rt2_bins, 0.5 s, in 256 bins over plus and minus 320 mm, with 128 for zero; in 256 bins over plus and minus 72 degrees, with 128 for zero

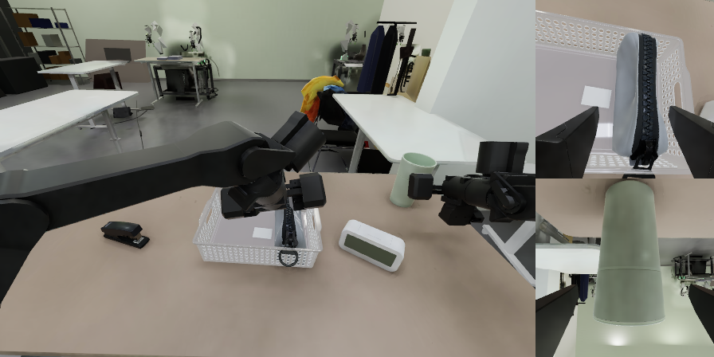R 518 -435 131, 89 -5 -45, 5 100 -1, 86. L 398 -15 158, 62 -16 -77, -2 -98 19, 56. Camera 33 13 468, 83 -2 -56, -1 -100 1

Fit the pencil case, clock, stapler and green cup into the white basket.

0 128 128 128 128 128 128 0 150 212 110 131 147 198 90
